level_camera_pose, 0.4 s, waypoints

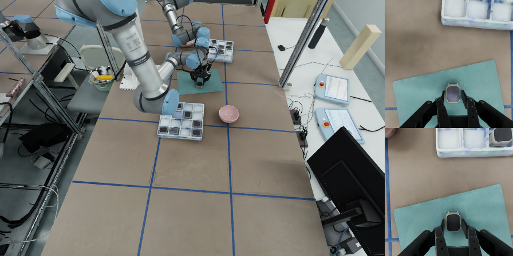R 66 968 1060, -1 100 0, -100 -1 9, 47. L 78 969 1166, 0 100 0, 100 0 -8, 47. Camera 995, 1 82 57, 100 -2 0
R517742515499600500400499509047 L519742542500600500600500492047

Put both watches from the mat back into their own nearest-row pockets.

R516743515499600500400499509006 L519743542500600500600500492007
